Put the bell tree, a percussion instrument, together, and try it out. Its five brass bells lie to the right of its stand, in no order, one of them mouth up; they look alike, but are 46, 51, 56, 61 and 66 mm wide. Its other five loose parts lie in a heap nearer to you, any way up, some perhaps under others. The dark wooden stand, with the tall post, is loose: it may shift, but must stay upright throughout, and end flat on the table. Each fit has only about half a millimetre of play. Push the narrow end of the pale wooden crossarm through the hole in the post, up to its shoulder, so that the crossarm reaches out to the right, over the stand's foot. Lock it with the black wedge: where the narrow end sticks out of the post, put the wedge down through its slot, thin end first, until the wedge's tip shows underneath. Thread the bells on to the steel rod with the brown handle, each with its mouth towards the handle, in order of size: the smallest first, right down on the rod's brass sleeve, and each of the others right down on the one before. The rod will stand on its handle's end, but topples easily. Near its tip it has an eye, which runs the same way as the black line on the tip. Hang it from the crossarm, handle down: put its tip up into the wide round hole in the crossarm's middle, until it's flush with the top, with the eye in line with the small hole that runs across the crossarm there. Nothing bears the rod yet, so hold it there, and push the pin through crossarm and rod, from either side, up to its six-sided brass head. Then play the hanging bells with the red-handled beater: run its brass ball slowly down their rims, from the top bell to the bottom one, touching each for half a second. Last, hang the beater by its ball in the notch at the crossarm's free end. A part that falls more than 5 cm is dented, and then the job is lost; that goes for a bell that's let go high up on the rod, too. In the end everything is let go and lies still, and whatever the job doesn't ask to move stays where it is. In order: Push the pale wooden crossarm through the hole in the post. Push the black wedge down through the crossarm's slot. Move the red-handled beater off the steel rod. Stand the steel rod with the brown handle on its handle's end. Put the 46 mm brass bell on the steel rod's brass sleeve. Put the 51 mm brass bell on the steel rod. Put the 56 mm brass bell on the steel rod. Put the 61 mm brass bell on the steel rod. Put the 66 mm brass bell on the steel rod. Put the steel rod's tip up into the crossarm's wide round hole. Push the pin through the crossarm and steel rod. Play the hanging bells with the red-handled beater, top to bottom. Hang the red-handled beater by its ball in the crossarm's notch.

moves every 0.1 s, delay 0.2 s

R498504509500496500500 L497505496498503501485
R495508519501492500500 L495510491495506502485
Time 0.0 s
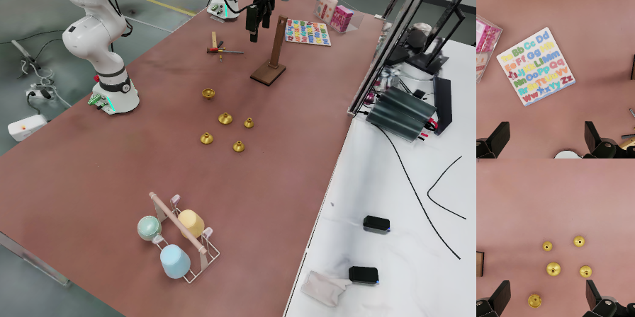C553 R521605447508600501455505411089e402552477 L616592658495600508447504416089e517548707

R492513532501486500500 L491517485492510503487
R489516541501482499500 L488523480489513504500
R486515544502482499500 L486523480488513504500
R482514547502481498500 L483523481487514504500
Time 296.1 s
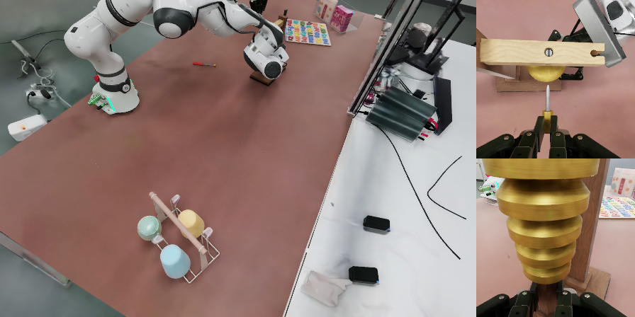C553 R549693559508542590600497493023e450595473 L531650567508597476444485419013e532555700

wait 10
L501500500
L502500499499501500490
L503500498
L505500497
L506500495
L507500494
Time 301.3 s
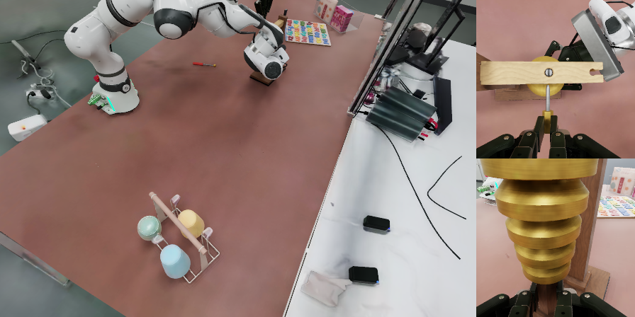C553 R549694559508542590600498492023e450596474 L537649564507597475444484419013e535557697

L501500497
L501500497
L502500497
L502500496
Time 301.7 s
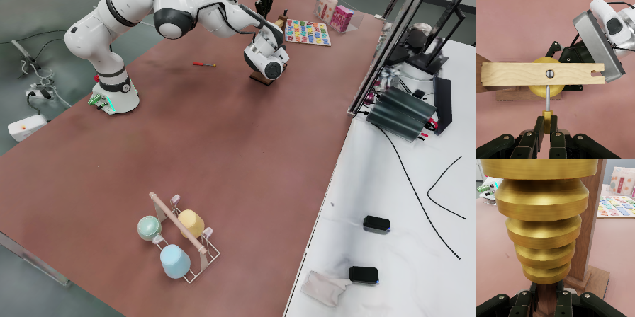C553 R549694559508542590600498492023e450596474 L537649564508597476444484419013e535557697

L503500496
L503500496
L504500496
L503500496
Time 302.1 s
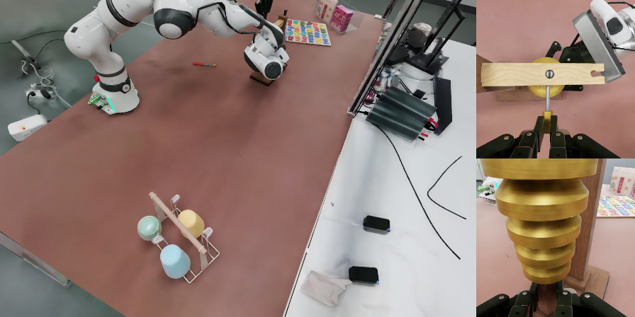C553 R549694559508542590600498492023e450596474 L537649564508597476444484419013e535557697

L503500497
L503500497
L502500498
L502500498
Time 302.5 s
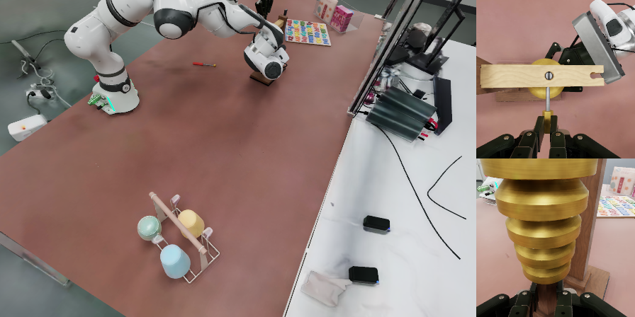C553 R549694559508542590600498492023e450596474 L537649563508597476444484419013e535558697

L502500498
L502500498
hold
hold
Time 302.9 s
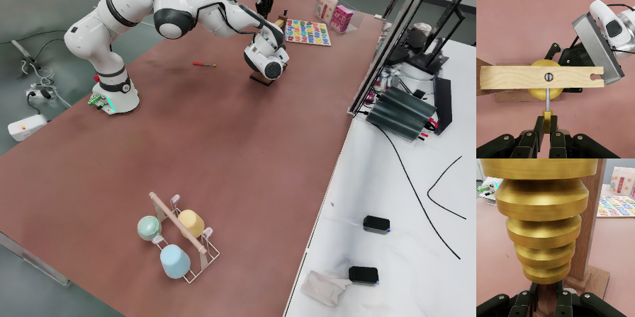C553 R549694559508542590600498492023e450596474 L538649563507597476444484418013e535558696

hold
hold
hold
hold
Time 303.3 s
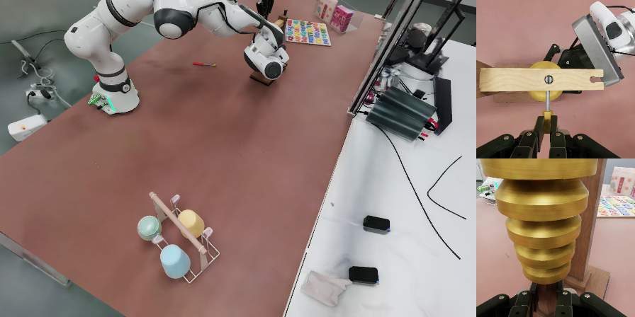C553 R549694559508542590600498492023e450596474 L538649563507597475444483419013e536558696

hold
hold
R500499500
hold
hold
R500498500
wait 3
L499501500
L500501500
hold
L501501499
L502501499
L502501498
L503500498
L503500498
L503500497
L503500497
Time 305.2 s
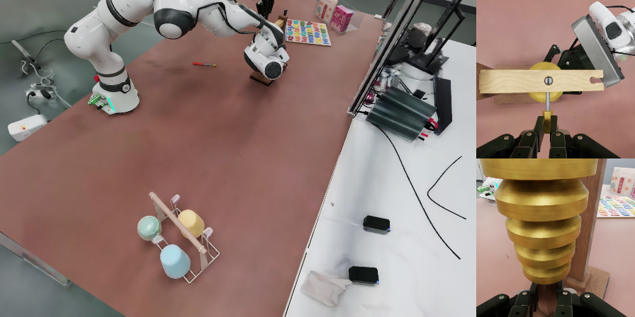C553 R549694559508542590600498492023e450596474 L538650562508597476444484419013e536558696

L504500497
L504500497
L504500497
L503500498
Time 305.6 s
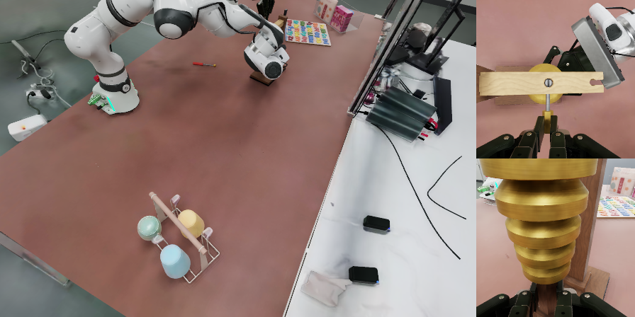C553 R549694559508542590600498492023e450596474 L539650562508597475444484419013e536558696

L503500498
L502500498
L502500498
L502500499
hold
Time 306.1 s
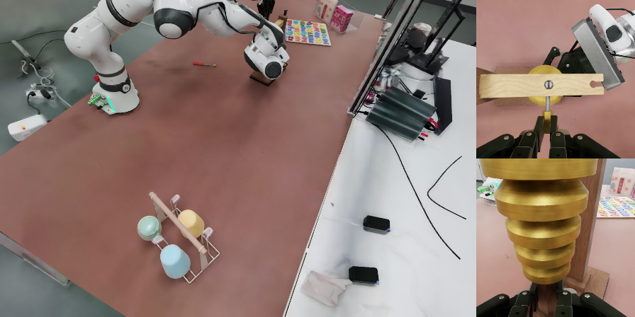C553 R549694559508542590600498492023e450596474 L539650562508597475444484419013e536559695

hold
hold
hold
hold
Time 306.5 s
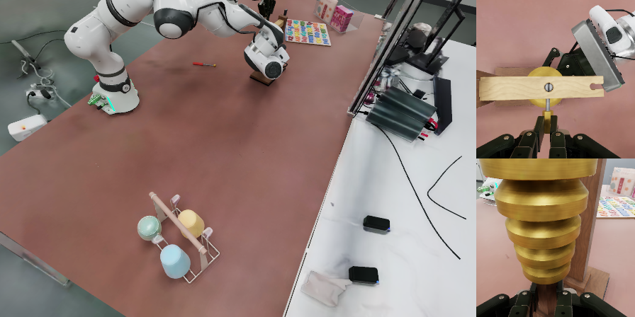C553 R549694559508542590600498492023e450596474 L540650561507597475444483419013e537559695

hold
L499500500
L500500499
L501500499
L502500498
L503500498
L503500497
L504500497
L504500497
